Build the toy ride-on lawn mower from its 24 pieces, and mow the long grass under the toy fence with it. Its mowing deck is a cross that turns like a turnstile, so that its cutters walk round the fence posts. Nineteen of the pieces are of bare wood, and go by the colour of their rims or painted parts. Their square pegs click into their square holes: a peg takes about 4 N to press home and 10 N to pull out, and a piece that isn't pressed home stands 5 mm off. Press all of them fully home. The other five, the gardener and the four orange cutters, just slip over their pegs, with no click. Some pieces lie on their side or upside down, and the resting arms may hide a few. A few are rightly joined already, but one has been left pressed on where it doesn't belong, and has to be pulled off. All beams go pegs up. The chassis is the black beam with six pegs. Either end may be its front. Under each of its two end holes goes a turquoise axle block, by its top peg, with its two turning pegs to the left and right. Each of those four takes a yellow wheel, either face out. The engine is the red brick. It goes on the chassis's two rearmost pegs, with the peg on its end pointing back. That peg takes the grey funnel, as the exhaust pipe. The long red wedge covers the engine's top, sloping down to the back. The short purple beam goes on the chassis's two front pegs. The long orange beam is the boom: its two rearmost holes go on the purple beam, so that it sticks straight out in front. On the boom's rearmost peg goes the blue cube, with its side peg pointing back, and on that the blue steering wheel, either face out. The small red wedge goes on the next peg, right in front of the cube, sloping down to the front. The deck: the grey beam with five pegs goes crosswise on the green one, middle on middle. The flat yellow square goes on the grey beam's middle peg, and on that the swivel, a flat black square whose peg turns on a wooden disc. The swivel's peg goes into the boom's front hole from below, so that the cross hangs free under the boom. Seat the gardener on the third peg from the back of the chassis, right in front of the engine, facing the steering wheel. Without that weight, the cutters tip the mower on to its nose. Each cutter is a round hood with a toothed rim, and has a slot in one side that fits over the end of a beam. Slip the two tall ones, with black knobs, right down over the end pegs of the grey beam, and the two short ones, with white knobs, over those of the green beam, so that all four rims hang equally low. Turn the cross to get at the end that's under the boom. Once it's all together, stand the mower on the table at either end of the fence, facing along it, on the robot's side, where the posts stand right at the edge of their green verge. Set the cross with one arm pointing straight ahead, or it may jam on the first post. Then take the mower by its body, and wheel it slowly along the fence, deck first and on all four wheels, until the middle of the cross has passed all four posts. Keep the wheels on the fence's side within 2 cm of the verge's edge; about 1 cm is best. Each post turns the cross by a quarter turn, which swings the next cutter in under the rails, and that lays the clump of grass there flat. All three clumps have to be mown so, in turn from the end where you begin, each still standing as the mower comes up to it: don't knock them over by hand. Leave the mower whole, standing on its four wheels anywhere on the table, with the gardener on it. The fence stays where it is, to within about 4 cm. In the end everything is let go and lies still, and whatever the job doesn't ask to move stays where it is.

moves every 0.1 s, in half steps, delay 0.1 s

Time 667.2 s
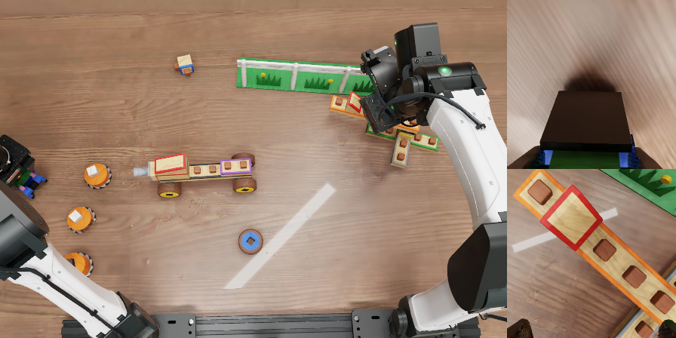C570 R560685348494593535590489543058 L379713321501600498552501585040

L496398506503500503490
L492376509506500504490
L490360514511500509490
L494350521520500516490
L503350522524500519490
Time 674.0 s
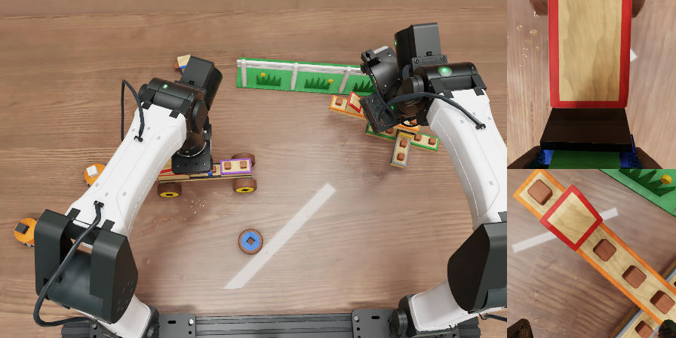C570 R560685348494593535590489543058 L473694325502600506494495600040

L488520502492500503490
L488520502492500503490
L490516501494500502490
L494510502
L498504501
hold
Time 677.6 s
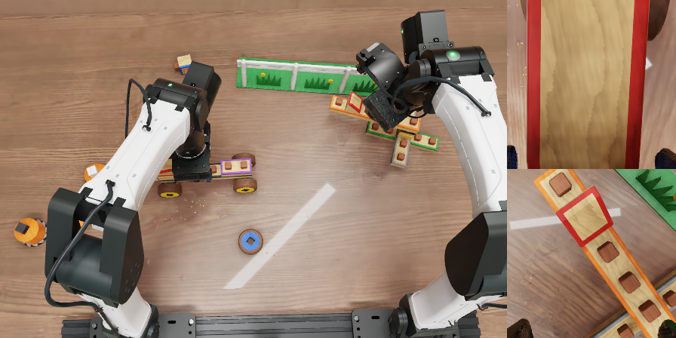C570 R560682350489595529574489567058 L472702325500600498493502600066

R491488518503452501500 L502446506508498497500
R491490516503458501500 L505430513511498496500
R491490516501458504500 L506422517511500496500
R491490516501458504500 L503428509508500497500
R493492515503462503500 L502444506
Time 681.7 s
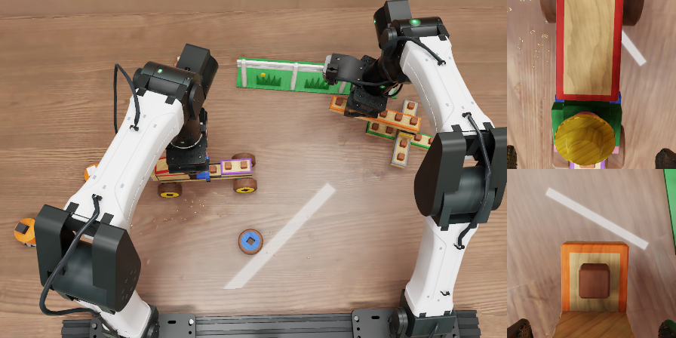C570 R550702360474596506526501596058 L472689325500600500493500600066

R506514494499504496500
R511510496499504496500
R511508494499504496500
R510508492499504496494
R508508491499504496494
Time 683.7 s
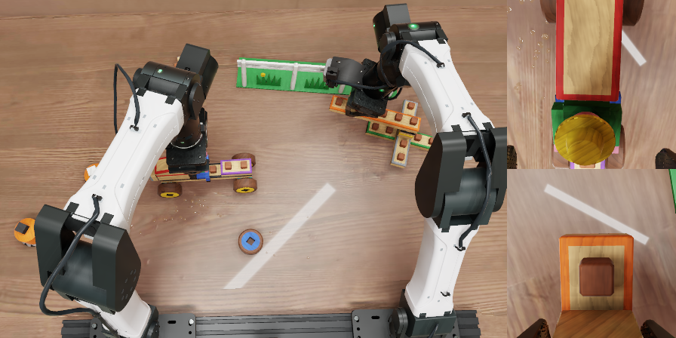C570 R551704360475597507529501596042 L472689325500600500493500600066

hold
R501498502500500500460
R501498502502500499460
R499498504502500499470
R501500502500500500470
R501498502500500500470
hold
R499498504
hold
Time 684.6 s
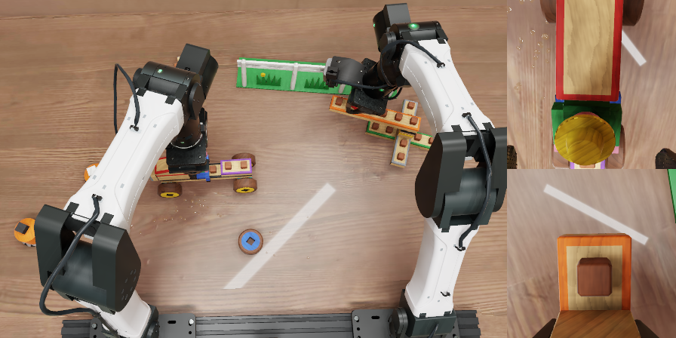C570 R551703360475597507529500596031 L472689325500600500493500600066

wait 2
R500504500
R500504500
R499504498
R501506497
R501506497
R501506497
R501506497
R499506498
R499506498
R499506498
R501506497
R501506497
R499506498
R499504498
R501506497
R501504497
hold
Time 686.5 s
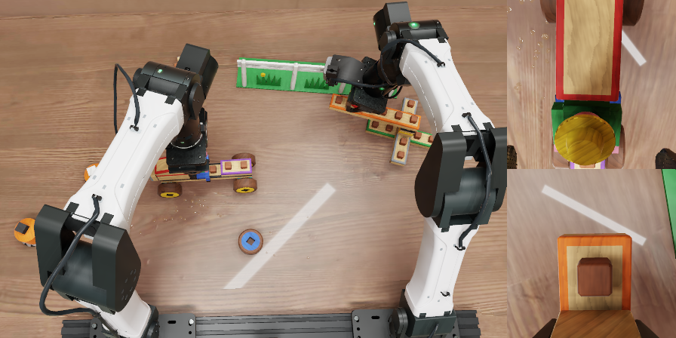C570 R551703361475597508528500596031 L472689325500600500493500600066

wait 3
R501486502503500501490 L494476502
R500470506504500501490 L488450502502500499500
R498458507 L462448513514504497500
R498444513509500501490 L438462521524508496500
R497444516509500501490 L430474517523512499500
R487438506507500502490 L424494505520516504500
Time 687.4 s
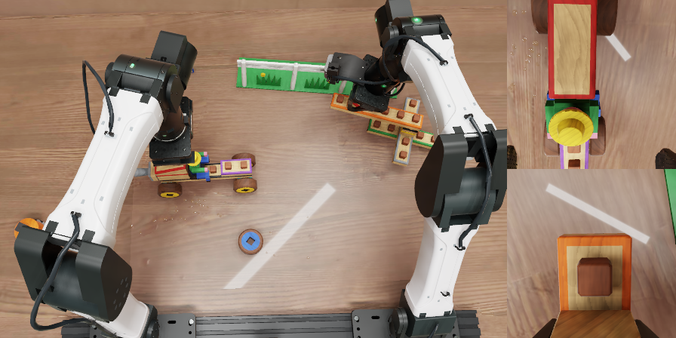C570 R551699359476597506528501596031 L463678327503599512493488599066

R477432500507500502490 L420514502517520507500
R472432497506502500490 L419520498516520509500
R446440489509498501490 L420522495515520512500
R425448485511494502490 L422526495515520514500
R416452476511490502490 L420528494516518516500
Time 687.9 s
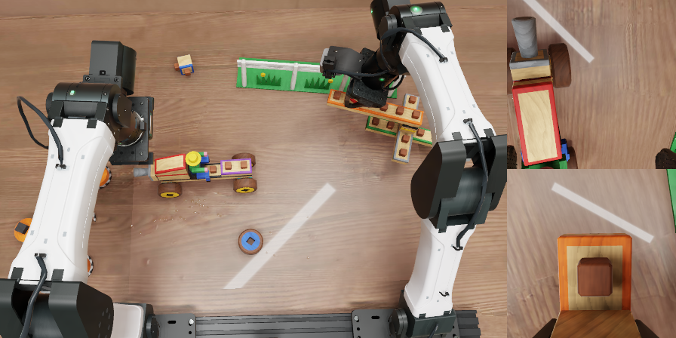C570 R545693357476597503526503597031 L447678330500595530500470595066

R416452465511490502490 L437540490509516514500
R419456462511490502490 L458550489502514512500
R421460461511490502490 L471558489499512511500
R447464476511496502490 L482548489496510508500
R448466471510496503490 L489532487493506504500
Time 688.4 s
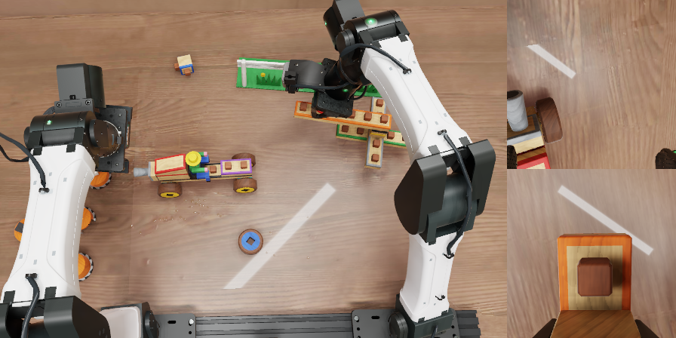C570 R528691349475597502515502599031 L438684330497593537508463593066

R443464469510494503490 L493518492495504504500
R427464459512490504490 L494516494
R444464471512492504490 L494518494
R448464465510494505490 L494518494
R445464462510494505490 L496516493
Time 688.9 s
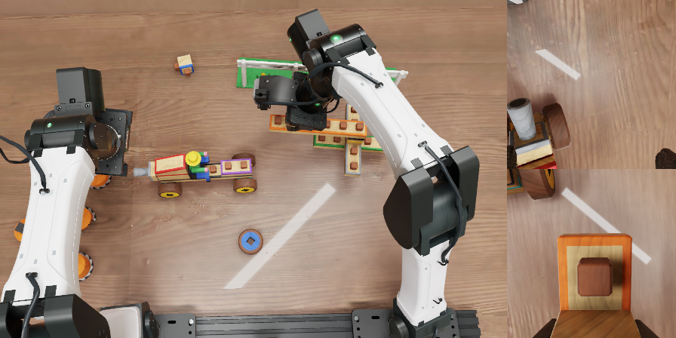C570 R517691343475597501508501600031 L438685329496593537510464593066

R431464454510490505490 L496512495
R446464466510494505490 L495506498
R448464465509494508490 L496504499
R447466461509494508490
R438466454509490508490
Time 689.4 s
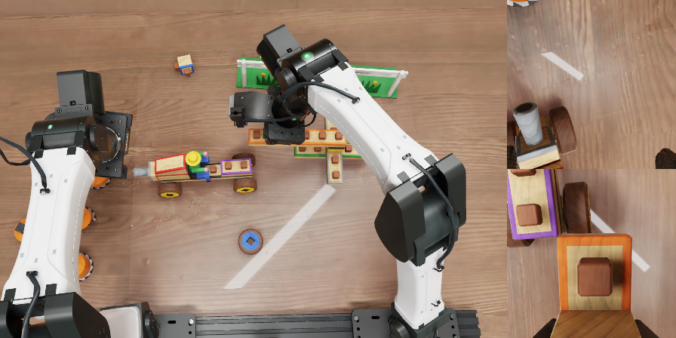C570 R506691335475597500500500600031 L437686329496593536510465593066

R449466460509492508490
R459468467509496508490
R466470474509498508490
R465472472509496508490
R467472471508496506490
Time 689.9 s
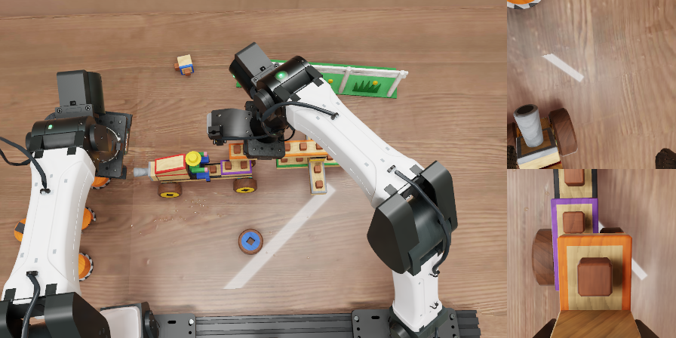C570 R496692328474597498493500600031 L437686329496593536510465593066

R479470482508500506490
R489474491508502506490
R495480498509502508490
R495484498508502506490
R494482496506502506490
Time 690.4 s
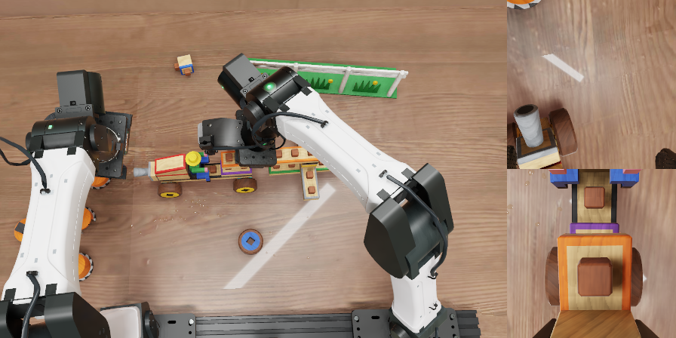C570 R494695326474597498492500600031 L437686329496593536510465593066

R494482496508502506490
R492484496508502506490
R494480496506502506490
R492472496507502508490
R493470498507502508490
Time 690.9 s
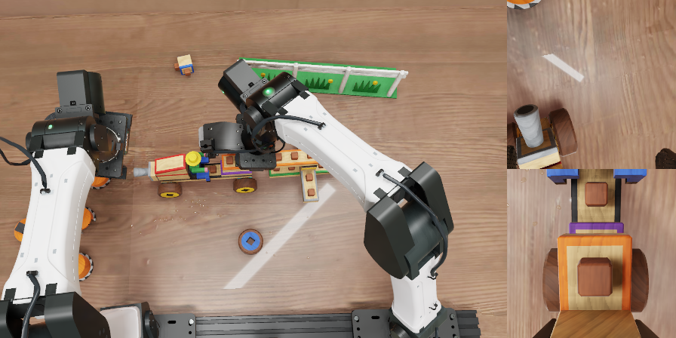C570 R494697326474597498492500600031 L437686329496593536510465593066

R493466498507500508490
R493466498507502508490
R493466498509502508490
R495470498506500506490
R494480496
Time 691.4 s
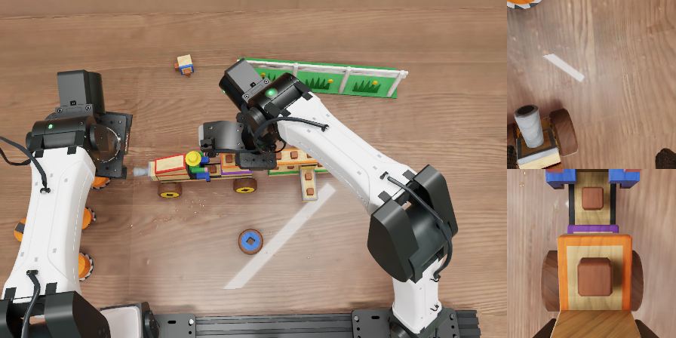C570 R494694326472596501492496600031 L437686329496593536510465593066

R497496497
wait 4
R500506500
R498512501497500499490
R498516501
R499522503497500497490
R499528503496500495490
R497530503496500495490
R497530503496500495490
R499530504496502495490
R499530504496502495490
R499530504496500495490
R501526504496500495490
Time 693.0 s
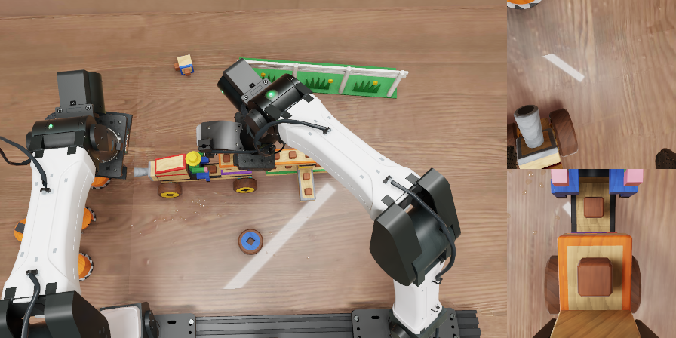C570 R493695326472596501492497600031 L437686329496593536510465593066

R501514504
R501504504
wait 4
R502500506
R505502509
R504502507
R504502505
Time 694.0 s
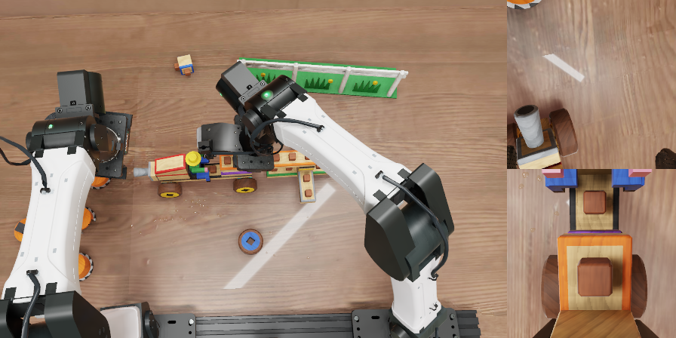C570 R493697326474596500492498600031 L437686329496593536510465593066

R503502503
R503502503
R503502503
R503502503
R503500503
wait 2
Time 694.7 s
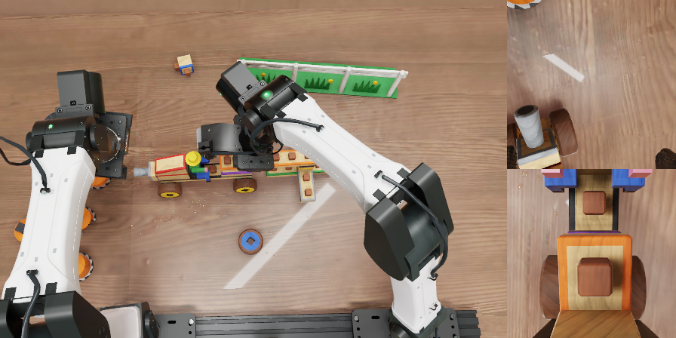C570 R493698326474596500492498600031 L437686329496593536510465593066

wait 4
R497500497
R494500496497500499490
R494500496
R494500496
R494494496
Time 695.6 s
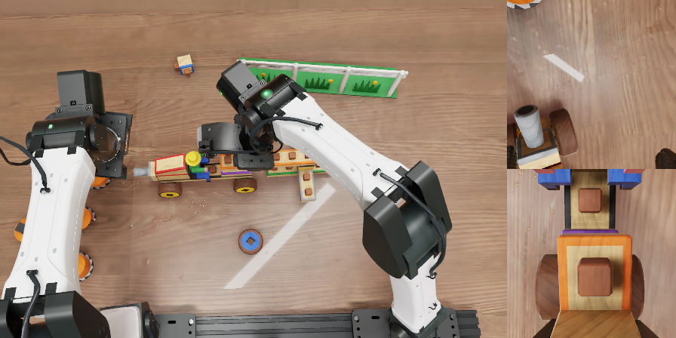C570 R493698327474597499492498600031 L437686329496593536510465593066

R494494496
R494494496
R494494496
R497494497
R497496499
R497496499
R497496499
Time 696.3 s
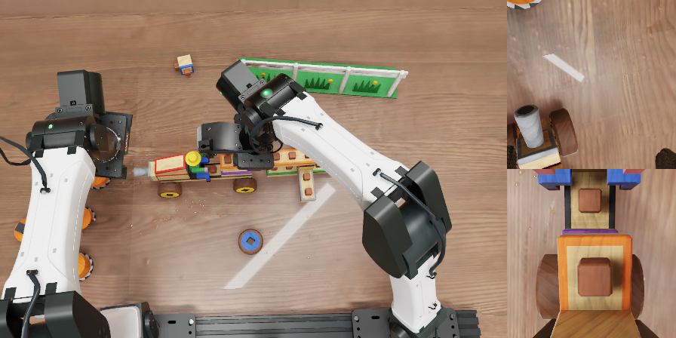C570 R493698327474597499492498600031 L437686329496593536510465593066

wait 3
R501500496
R500500494
R500500494
R502500493
R502500493
R502502493
R502500493
R502502493
R502502493
R504502494
R502500495
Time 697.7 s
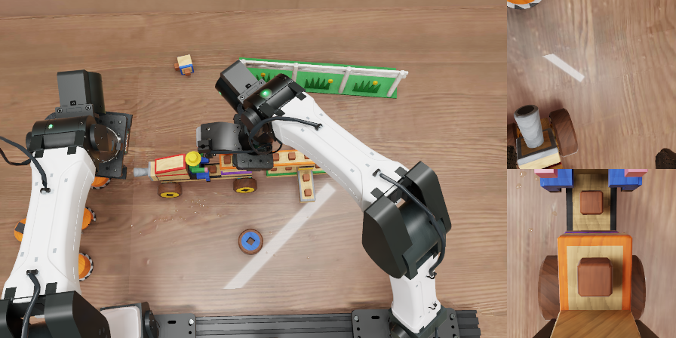C570 R493698326474597499492499600031 L437686329496593536510465593066

R501496497
R500494500
R500494500
R500494500
R500494500
R500494500
R500496500
R500496500
hold
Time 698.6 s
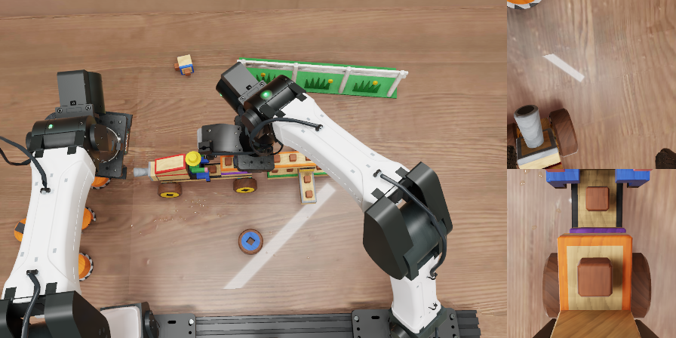C570 R494698326474597499492499600031 L437686329496593536510465593066

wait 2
R497498503
R498498505
R498498505
R498498505
R498498505
R498498505
R498498505
R496498506
R496498506
R498500505
R499504503
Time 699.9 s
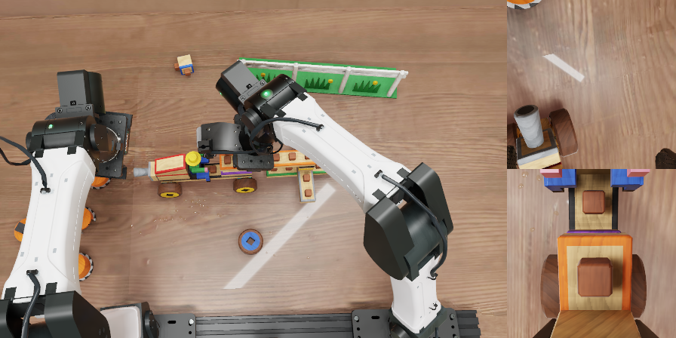C570 R493697326474596500492498600031 L437686329496593536510465593066

R499504503
R500506500
R500506500
R502508499
R501508497
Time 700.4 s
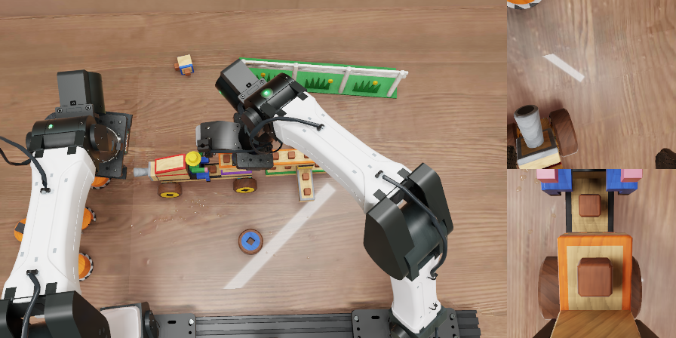C570 R493697327473596500492498600031 L437686329496593536510465593066

R502508499
R502508499
R502508499
R502506499
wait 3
R502506499
R501510497499500496490
R503514497
R501518497496500495490
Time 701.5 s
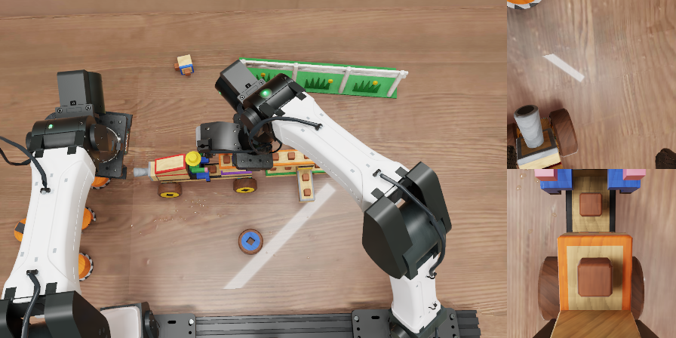C570 R493698326474597499492499600031 L437686329496593536510465593066

R501516497
R502518499
R501522497496500495490
R505526496494500494490
R507534496496502493490
R511540494499502492490
